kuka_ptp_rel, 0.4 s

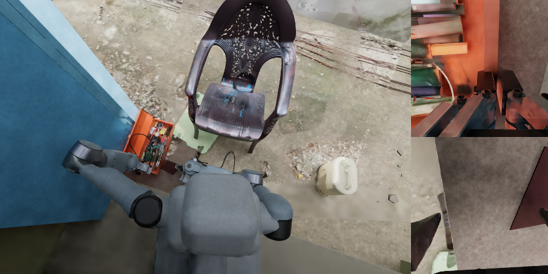R joints -39 90 -56 65 -65 -1 -52, 239 200 -212, 9 30 -95, 26 91 31, 101. L joints 159 29 -48 -89 -15 6 13, 213 461 -151, -4 0 -100, -97 23 4, 4. Camera 55 28 1239, 29 2 -96, 5 -100 0

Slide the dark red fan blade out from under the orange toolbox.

L: PTP_REL {A1 -2.09, A2 -0.30, A3 0.63, A4 -0.51, A5 0.19, A6 -0.22, A7 1.69}
L: GRIP(0.0)
